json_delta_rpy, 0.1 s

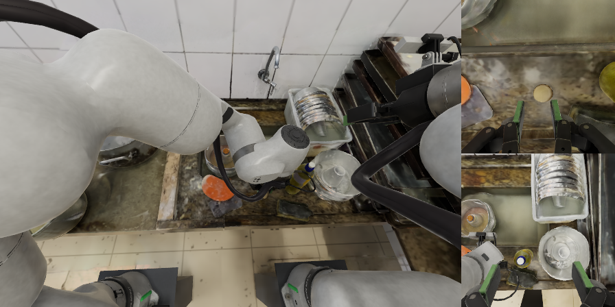R 351 -337 541, 49 1 -87, 2 -100 0, 91. L 314 -168 193, 0 0 -100, 0 -100 0, 39. Camera 73 1 864, 51 -6 -86, -4 -100 5

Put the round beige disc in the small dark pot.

{"left": {"position": {"x": 0.1, "y": -1.1, "z": -3.4}, "grip": 0.44}}
